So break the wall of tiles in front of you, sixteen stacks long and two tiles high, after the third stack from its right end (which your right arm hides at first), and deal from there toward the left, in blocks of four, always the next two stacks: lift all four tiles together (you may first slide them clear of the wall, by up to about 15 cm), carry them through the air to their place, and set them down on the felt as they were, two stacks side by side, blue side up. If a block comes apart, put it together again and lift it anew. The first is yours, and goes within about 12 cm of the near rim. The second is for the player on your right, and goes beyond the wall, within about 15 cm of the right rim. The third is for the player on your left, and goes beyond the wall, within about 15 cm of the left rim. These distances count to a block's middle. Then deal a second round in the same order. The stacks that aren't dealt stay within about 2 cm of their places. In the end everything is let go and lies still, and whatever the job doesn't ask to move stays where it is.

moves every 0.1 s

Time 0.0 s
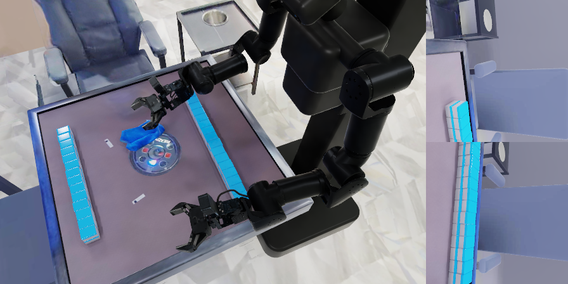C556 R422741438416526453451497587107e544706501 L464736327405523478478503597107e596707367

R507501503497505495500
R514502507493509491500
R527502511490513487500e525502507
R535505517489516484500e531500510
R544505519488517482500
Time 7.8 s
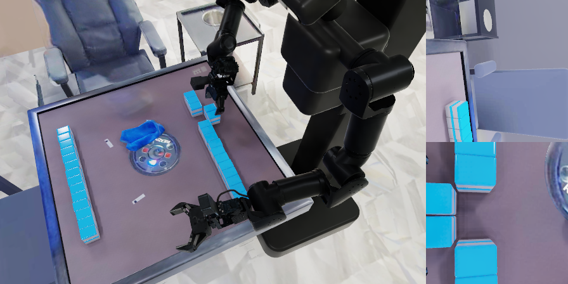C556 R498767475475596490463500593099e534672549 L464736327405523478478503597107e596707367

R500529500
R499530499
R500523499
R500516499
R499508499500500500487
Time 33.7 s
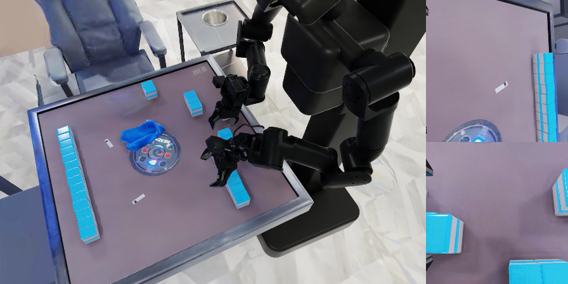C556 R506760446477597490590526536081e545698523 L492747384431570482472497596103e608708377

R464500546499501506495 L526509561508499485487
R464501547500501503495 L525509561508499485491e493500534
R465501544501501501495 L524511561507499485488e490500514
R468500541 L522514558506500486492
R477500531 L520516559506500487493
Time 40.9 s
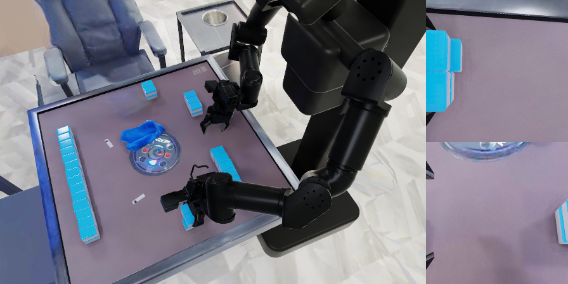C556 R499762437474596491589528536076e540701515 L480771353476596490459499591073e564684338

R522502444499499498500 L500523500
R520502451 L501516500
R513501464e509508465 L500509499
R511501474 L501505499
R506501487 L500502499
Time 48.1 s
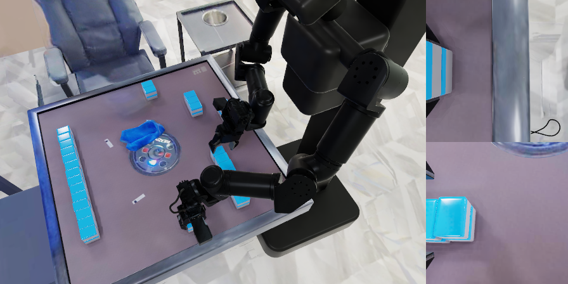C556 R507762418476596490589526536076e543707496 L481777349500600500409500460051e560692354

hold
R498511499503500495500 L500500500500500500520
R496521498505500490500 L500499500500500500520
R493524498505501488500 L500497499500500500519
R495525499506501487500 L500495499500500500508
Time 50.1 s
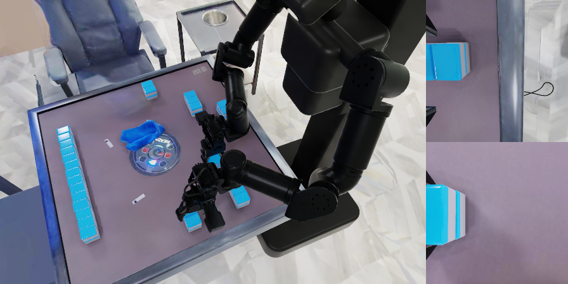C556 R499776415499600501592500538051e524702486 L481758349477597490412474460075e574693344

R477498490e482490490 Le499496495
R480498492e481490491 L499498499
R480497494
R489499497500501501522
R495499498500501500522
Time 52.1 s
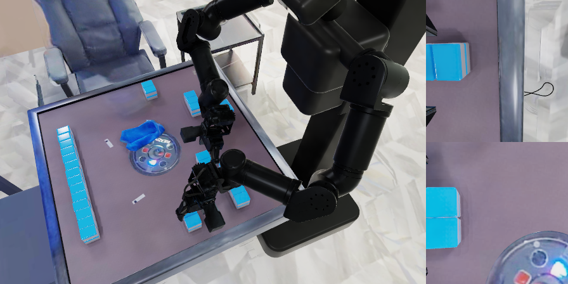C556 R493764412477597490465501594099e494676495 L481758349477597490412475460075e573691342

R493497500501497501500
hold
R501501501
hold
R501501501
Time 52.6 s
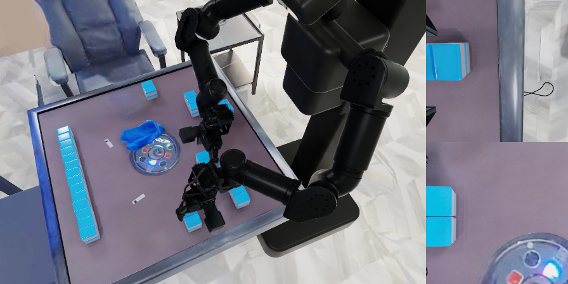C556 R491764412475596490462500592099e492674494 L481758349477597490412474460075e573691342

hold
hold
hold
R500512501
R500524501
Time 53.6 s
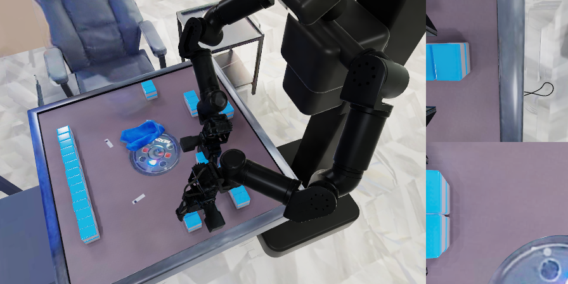C556 R491778412476597490463500593097e496679490 L481758349477597490412474460075e573691342

R501504500500500500487
R501500499500500500486
R501498499500500500493
R501496499500500500493
R500495499500500500495
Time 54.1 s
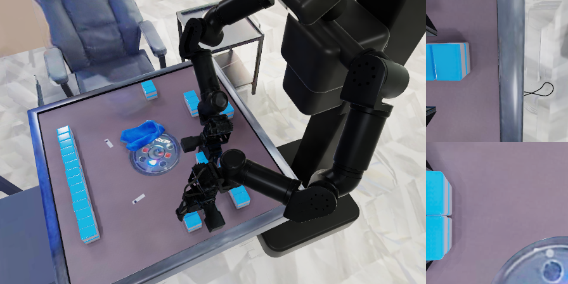C556 R491778412476597490462500593080e496679490 L481758349477597490412474460075e573691342

R499495500500500500493
R499495500500500500495e502502504
R500496500500500500492e502502504
R501498500500501500494
R501499500500500500484
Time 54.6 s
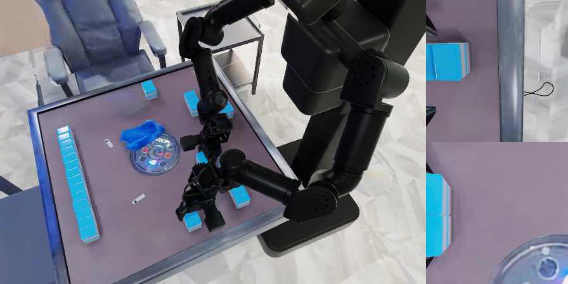C556 R491776412476597491463500593073e496679491 L481758349477597490412474460075e573691342

R500499500500500500484
R500498500500500500485
R501497500
R500491499
R499486499
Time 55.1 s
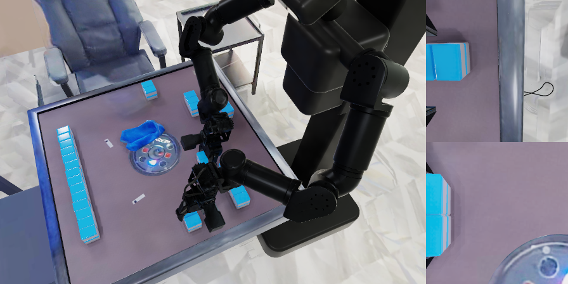C556 R491774412476597491463499593073e496679491 L481758349477597490412474460075e573691342

R498474499
R498466499
R497472498
R497482498
R499492500
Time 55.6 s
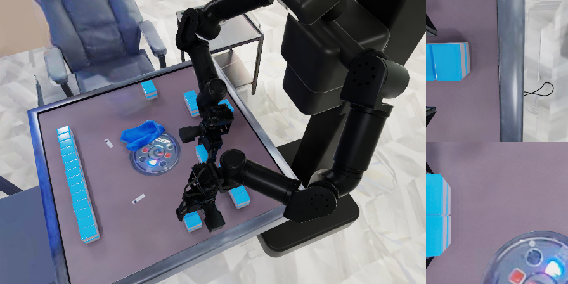C556 R491763412476597491463500593073e493675495 L481758349477597490412474460075e573691342

R499496499
R499498499
R499498499
R499498499
R499499499
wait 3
R506500508
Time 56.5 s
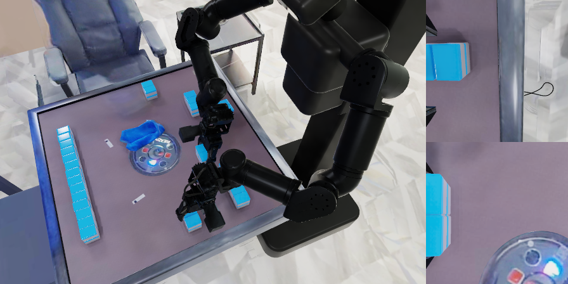C556 R491763412476597490463500593073e493675496 L481758349477597490412474460075e573691342

R513500515
R526502530500499500490
R535502540500498499490
R544504550
R547503553501498499490
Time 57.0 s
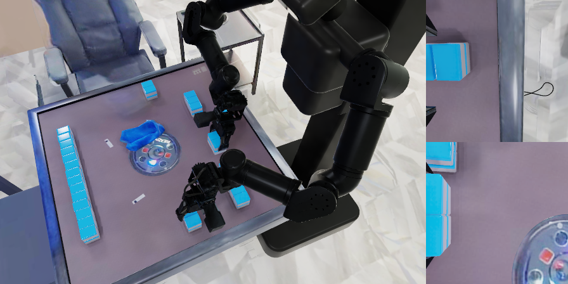C556 R503762426475596489461500592073e496675509 L481758349477597490412474460075e573691342

R550504555
R549505554501499498490
R543512546
R538519540501499498490e524505527
R525525526e519509515
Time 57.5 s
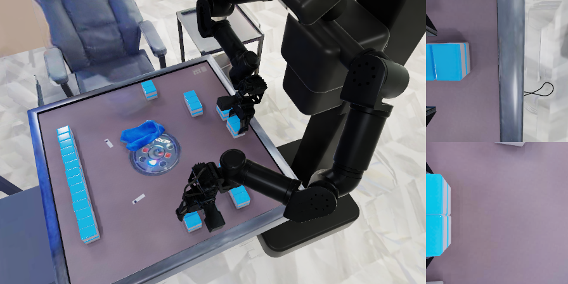C556 R524767450475596488458501591073e507676526 L481758349477597490412474460075e573691342

R517530517
R506524507
R505517503
R503510500
R503505500
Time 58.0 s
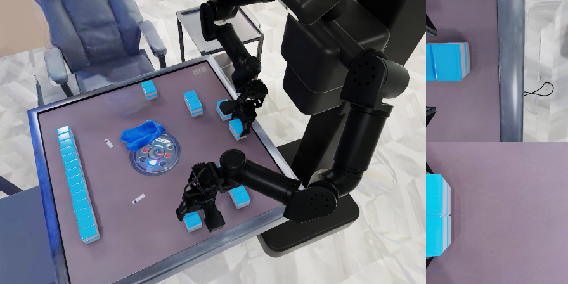C556 R526776453476596489459500591073e510679526 L481758349477597490412474460075e573691342

R503502500
R502501500
R502501500
R502501500
hold
hold
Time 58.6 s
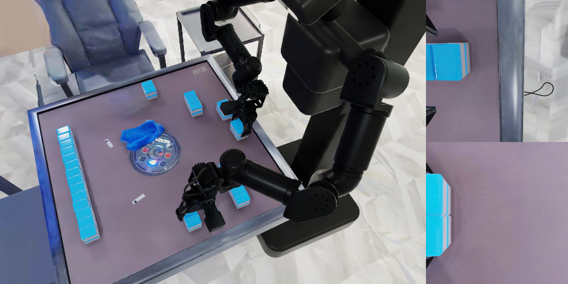C556 R527776453476596489458500591073e510679526 L481758349477597490412474460075e573691342

hold
hold
R500500500500500500520
R500499500500500500520
R500497500500500500516
R500495500500500500505
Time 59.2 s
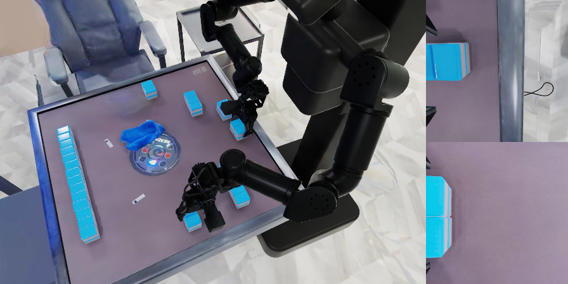C556 R527776453476596489458501591092e510679526 L481758349477597490412474460075e573691342

R499485501
R498476502
R497466497
R496460493500502500500
R491469473496514497500
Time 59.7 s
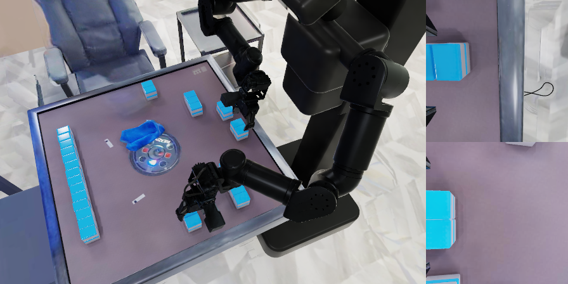C556 R527761450477597490463501593092e508677527 L481758349477597490412474460075e573691342

R488481457492526495500
R487494443488537493493
R489504439487544490493
R490508438487547489487
R491508436486549489491e543548447
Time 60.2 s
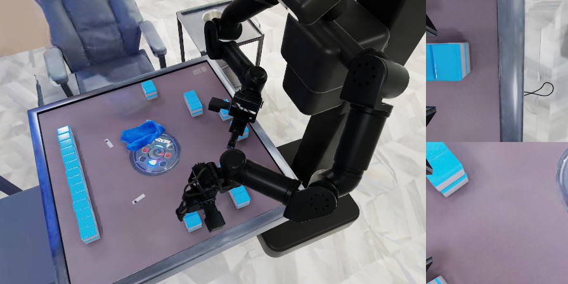C556 R518759425480597485530521593083e514691512 L481758349477597490412474460075e573691342

R494508442486548489492e548541446
R496508449486546488500
R498506463489538490500
R499504474492531492500
R502503487496516495500
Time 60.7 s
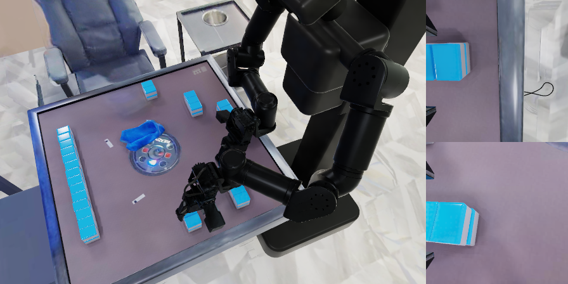C556 R514762401481596478588527539076e535705487 L481758349477597490412474460075e573691342

R504502496499504498500
R501502501
hold
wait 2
R499511500502500495500
R498521499504501490500
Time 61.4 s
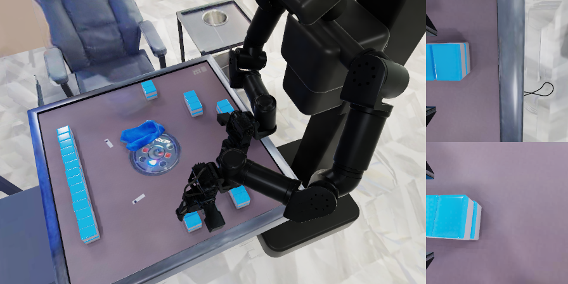C556 R515766401487597480590520537076e536706485 L481758349477597490412474460075e573691342

R496524500505502488500
R497525499506501486500
R497519499504501490489
R496512499502501495489
R499506499501500497478e491497496
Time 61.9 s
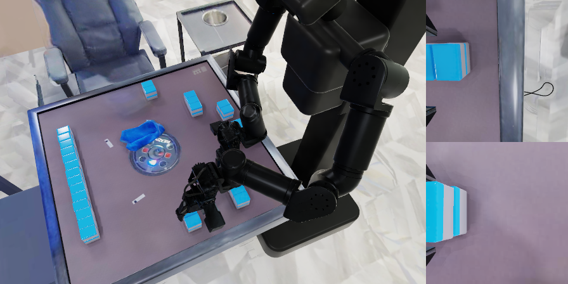C556 R515776401504599487593501537064e535705480 L481758349477597490412474460075e573691342

R498502500500500499484e489497498
R496499500500500501485
R499499501501500501492
R500499500500500500495
R500499500500500500495
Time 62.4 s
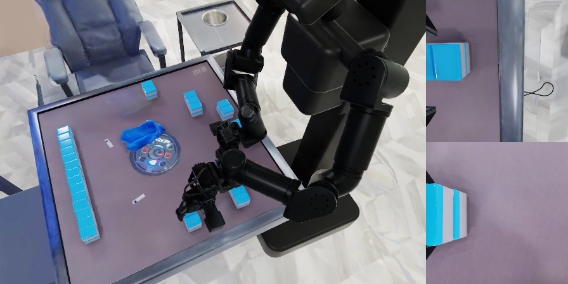C556 R514776401504599487593501536051e533704480 L481758349477597490412474460075e573691342

R498499500500500500495e491497500
R496498499500500500505e489496500
R488497497
R483498495
R479498493
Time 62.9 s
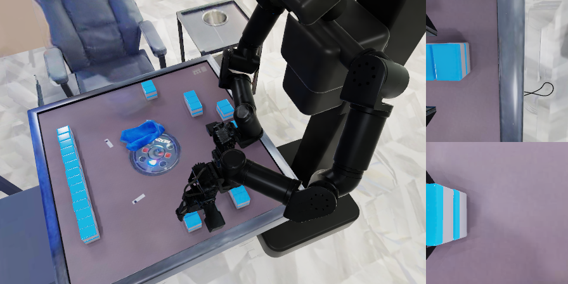C556 R510776400505599487593500537051e529703479 L481758349477597490412474460075e573691342

R478498490
R477498490
R477498490
R480497491
R483498493e487492492
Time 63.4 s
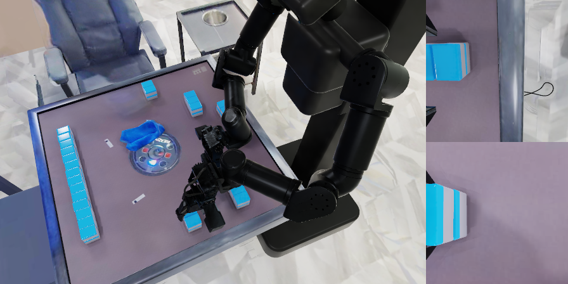C556 R501776396505599487593500536051e525700474 L481758349477597490412474460075e573691342

R490498495500500501522e488494495
R493498498500500502522
R497496501501500505525
R498493502502501509513
R500481500502500514513
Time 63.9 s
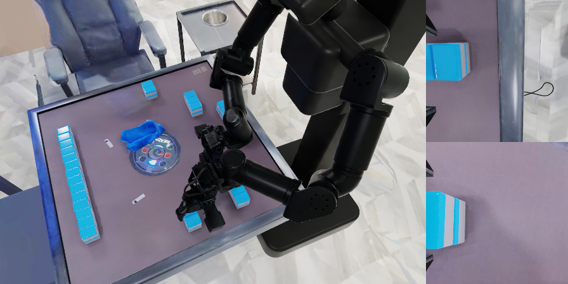C556 R497773395494599489593510535081e522699473 L481758349477597490412474460075e573691342

R501471498502500517508
R505475498502493514515
R507483499503487511512
R502492502507471509508
R499498501511456507500
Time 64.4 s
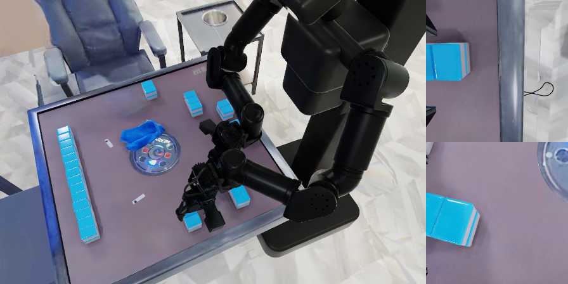C556 R501764394477597490573524564098e515695474 L481758349477597490412474460075e573691342

R493499504513451507500
R492498504513450507500
R491497503513449507500
R491496502513449507500
R490496501511456507500e477472496
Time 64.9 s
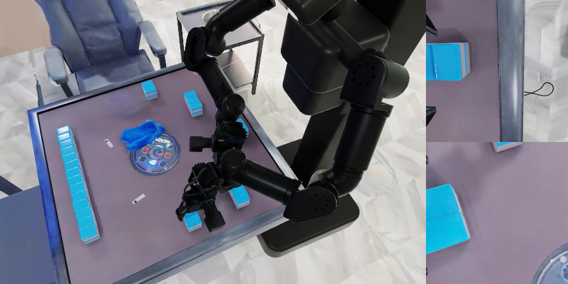C556 R501764395477597490487507599099e497680478 L481758349477597490412474460075e573691342

R489497501509463506500e484477493
R493499502505481503500
R493497500501496502500
hold
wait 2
R500512500
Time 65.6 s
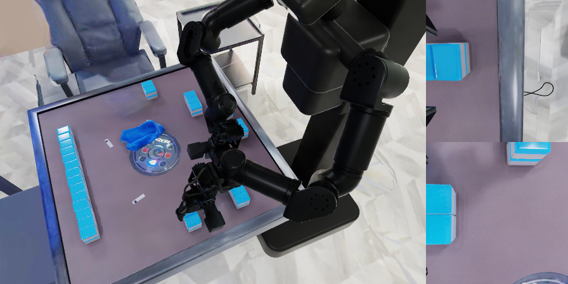C556 R499764395476597490463500593099e494675477 L481758349477597490412474460075e573691342

R501523499
R502531501
R503532501
R502525501
R502518501e512513498
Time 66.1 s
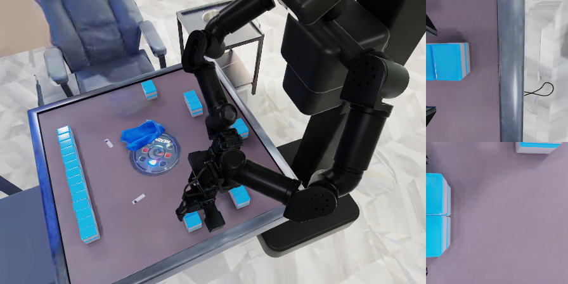C556 R499776395476597490463500593099e498680473 L481758349477597490412474460075e573691342

R501509500500501500487e509511501
R502505501500502499487
R500500500500501500486
R499497500500500501493
R500495499500500500493
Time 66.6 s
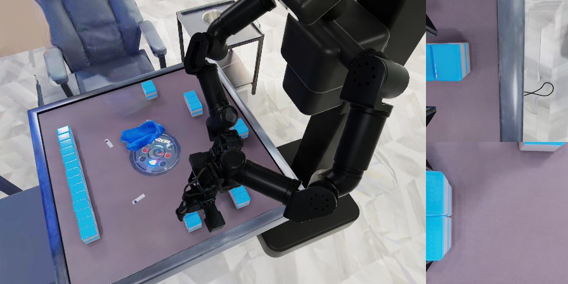C556 R500778395476597490463500593081e500682474 L481758349477597490412474460075e573691342

R499495500500500500495
R497495500500501500493
R498496500500501500495
R499497500500500500492e502504504
R499497500500500500494e503504505
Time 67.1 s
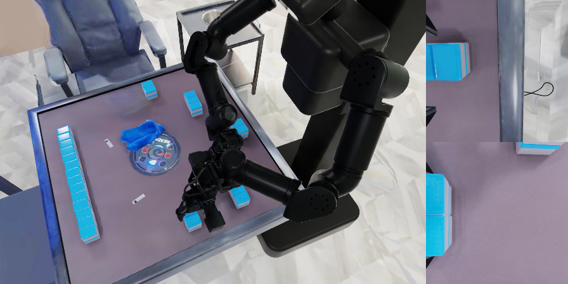C556 R499776395476597491463500593073e500682474 L481758349477597490412474460075e573691342

R500499501500501500484
R500499500500501500484
R500498500500501500485
R499497500
R499491499
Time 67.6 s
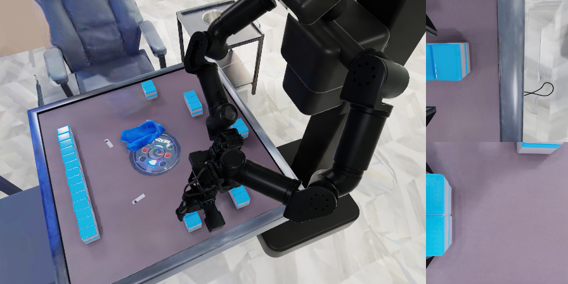C556 R499776395476597491464499593073e500682475 L481758349477597490412474460075e573691342

R499485500
R498474498
R497466499
R497465498
R497468498
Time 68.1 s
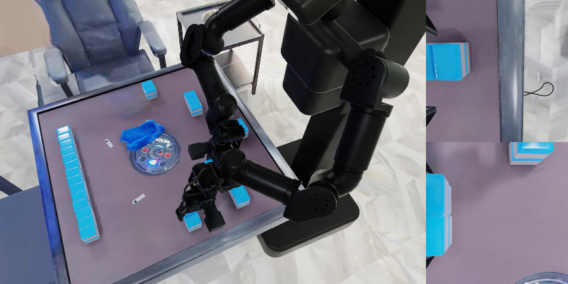C556 R500762395476597492464499593073e496679478 L481758349477597490412474460075e573691342

R498481498
R497493498
R498499500
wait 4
R495499509
R491499517
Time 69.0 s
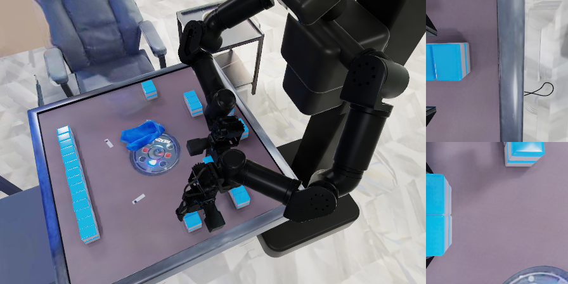C556 R498759397476597491464500593073e494677482 L481758349477597490412474460075e573691342

R484500531500499500490
R480500541
R474501554
R472500559500499501490
R470500562
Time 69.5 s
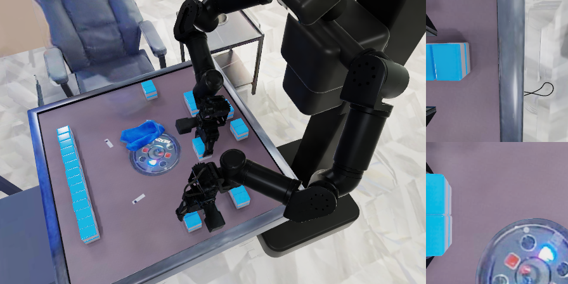C556 R487759421476597490462501593073e492670503 L481758349477597490412474460075e573691342

R470500562
R470500562501499500490
R470500562
R469499562e516483544
R470499562501500501490e518484541
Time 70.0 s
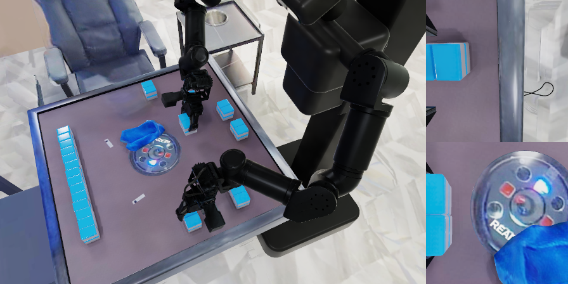C556 R474759448476597489460500592073e495660525 L481758349477597490412474460075e573691342

R471501563500500500490
R471501563
R468500563
R470500563501500501490
R470500563
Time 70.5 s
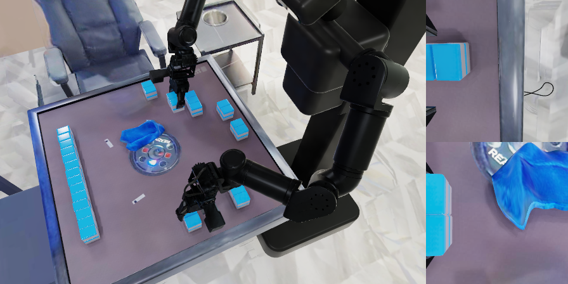C556 R459759478477596488458501591073e503651539 L481758349477597490412474460075e573691342

R470500563
R470499562502500500490 L508501506
R471499562 L515502513
R474502555 L530507526500502500500
R477505550e504504502 L539508534
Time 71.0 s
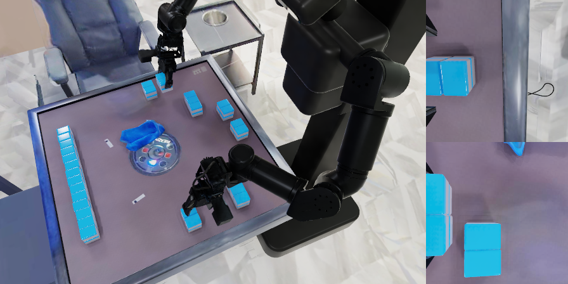C556 R443759511476596488457500590073e506647543 L488758355475596489412472461075e578693342

R485519536e499513496 L547510540
R492532524 L548509542
R502537509 L549510543501502498500
R503533504 L549510543501502498500
R504525501 L543508539
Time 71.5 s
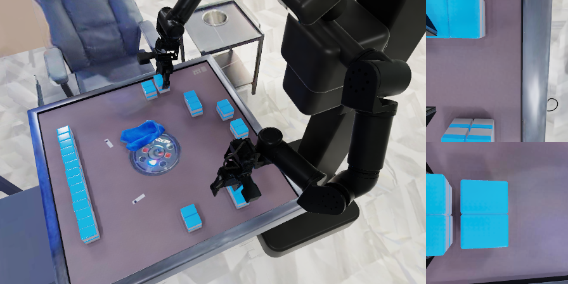C556 R439772519476596489459500591073e504655539 L511761374475596488412473462075e590698345

R504519501 L539508535501502499500
R503511501 L528505526
R503507500 L521505519
R501503500 L510502510e510505508
R501502500 L505502505e508504506
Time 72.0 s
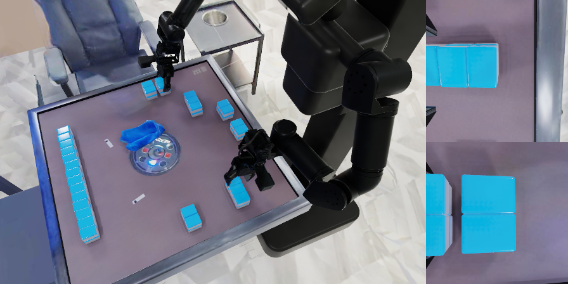C556 R439776519476597489459500591073e503657537 L521763383475596489411473463075e595701349

R502502500 L502502501
R502502500
R501502500
hold
hold
hold
R502501500
R502501500
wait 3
